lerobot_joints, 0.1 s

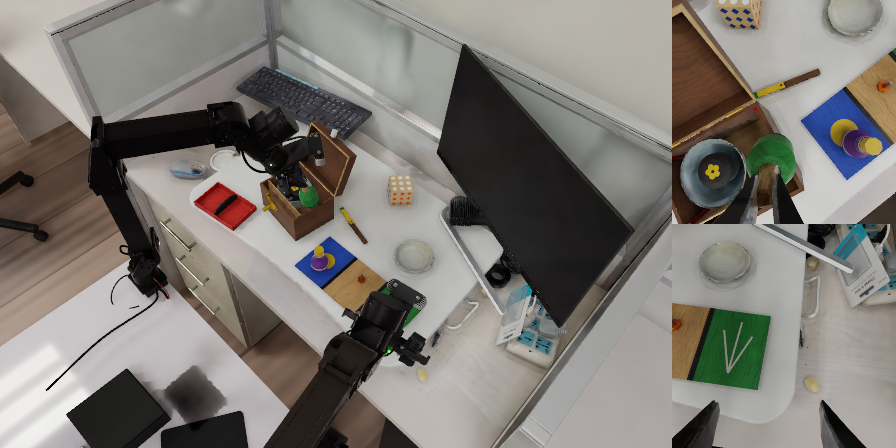R joints 11 45 46 -44 3 2, 250 -258 152, 70 10 -71, 15 -99 0, 62. L joints -28 87 87 -54 -1 7, 353 120 185, 46 -26 -85, -56 -83 -5, 12. Camera -150 -491 1063, 43 43 -79, 71 -70 0
{"right_j1.pos": 11.5, "right_j2.pos": 44.6, "right_j3.pos": 45.6, "right_j4.pos": -43.9, "right_j5.pos": 2.8, "right_j6.pos": 1.7, "right_grip.pos": 71, "left_j1.pos": -27.6, "left_j2.pos": 87.4, "left_j3.pos": 86.7, "left_j4.pos": -54.4, "left_j5.pos": -1.1, "left_j6.pos": 7.4, "left_grip.pos": 14}

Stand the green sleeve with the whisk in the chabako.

{"right_j1.pos": 11.5, "right_j2.pos": 44.7, "right_j3.pos": 45.6, "right_j4.pos": -43.9, "right_j5.pos": 2.9, "right_j6.pos": 1.7, "right_grip.pos": 73, "left_j1.pos": -26.6, "left_j2.pos": 93.8, "left_j3.pos": 94.2, "left_j4.pos": -63.0, "left_j5.pos": -5.1, "left_j6.pos": -5.2, "left_grip.pos": 0}
